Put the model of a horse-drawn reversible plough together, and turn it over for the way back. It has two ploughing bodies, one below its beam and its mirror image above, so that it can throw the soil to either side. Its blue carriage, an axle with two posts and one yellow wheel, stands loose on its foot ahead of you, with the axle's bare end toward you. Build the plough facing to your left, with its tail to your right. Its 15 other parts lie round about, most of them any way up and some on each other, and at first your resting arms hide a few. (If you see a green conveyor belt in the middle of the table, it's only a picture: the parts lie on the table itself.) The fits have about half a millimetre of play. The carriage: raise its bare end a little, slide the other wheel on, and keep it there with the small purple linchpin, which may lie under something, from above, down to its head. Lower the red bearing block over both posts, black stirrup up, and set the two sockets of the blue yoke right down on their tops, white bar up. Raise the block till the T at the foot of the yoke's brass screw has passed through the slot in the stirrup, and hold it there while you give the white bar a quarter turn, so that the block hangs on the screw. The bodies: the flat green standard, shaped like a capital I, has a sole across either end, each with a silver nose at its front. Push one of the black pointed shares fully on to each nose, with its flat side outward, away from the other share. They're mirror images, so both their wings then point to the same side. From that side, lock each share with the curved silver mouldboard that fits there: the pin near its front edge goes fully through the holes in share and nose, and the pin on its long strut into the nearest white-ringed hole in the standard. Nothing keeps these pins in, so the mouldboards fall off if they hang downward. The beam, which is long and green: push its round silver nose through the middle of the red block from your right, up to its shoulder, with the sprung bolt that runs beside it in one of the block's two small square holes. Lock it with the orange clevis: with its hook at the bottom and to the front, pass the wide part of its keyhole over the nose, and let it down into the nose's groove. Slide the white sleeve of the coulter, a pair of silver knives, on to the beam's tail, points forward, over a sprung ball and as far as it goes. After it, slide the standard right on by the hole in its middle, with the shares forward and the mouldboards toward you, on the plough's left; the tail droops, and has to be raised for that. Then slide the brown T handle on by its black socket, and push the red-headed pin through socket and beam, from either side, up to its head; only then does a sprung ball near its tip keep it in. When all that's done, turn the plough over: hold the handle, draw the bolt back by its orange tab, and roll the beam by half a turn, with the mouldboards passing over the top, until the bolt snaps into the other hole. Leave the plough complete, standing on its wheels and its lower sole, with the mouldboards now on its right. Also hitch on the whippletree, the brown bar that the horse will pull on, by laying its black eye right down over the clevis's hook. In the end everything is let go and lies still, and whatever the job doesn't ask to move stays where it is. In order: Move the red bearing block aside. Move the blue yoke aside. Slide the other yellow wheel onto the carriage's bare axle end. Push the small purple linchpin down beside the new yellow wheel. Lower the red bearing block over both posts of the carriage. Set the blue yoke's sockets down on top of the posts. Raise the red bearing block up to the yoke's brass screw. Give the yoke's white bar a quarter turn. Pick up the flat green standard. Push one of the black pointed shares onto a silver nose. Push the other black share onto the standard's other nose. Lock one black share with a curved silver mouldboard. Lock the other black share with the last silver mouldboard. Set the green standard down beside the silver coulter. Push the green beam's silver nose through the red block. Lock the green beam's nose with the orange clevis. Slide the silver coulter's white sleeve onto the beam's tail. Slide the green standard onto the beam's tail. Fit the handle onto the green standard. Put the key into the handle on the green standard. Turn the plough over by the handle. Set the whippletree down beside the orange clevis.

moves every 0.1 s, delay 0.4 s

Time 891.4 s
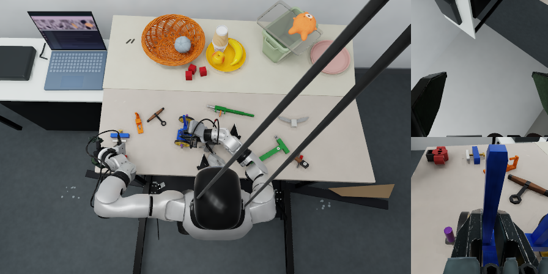C572 R475743331408536513514500599010e549730292 L393732314423546545490560421081e432684262

L517509502484536513500
L516514497481535512500
L516517493479535511500
L514521488476533509500
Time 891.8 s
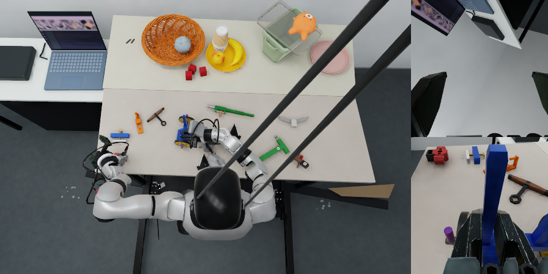C572 R475743331408536513514500599010e549730292 L398733318441539571445545429081e434680260

L512525484474532508500
L510529480472530507500
L509530478470528507500
L509532476469527507500
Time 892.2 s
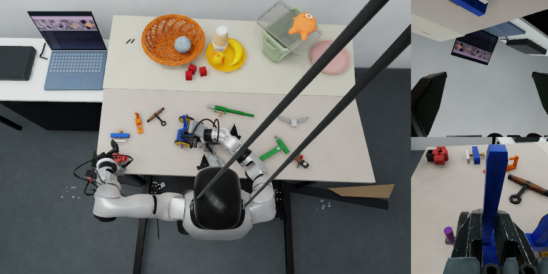C572 R475743331408536513514500599010e549730292 L404738317469550581415523453081e435678260

L509532476469527507500
L504521483479517505500
L499508491490508503500
L496500497497501502500
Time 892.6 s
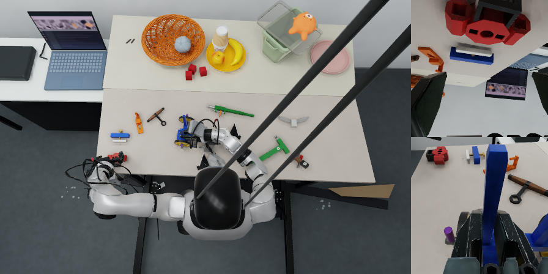C572 R475743331408536513514500599010e549730292 L409748311493574567402506483081e435678262

L496500498
L496500498
L496500498
L497500498
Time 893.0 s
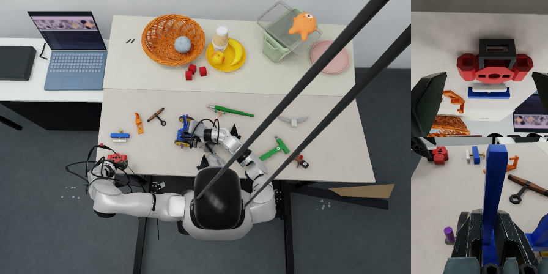C572 R475743331408536513514500599010e549730292 L412754306501586550400501502081e434680263

L498500499
hold
hold
L497500502
